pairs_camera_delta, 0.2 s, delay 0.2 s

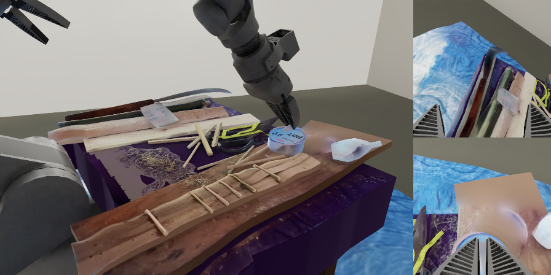R 198 -36 773, 51 57 65, 58 34 -74, 10. L -401 -278 872, 65 42 64, 73 -11 -67, 119. Camera 348, 0 -92 -40

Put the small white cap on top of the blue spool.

R: position x=-1 y=+5 z=+3 rotation rx=-0.2 ry=-0.3 rz=-0.5 grip=-4
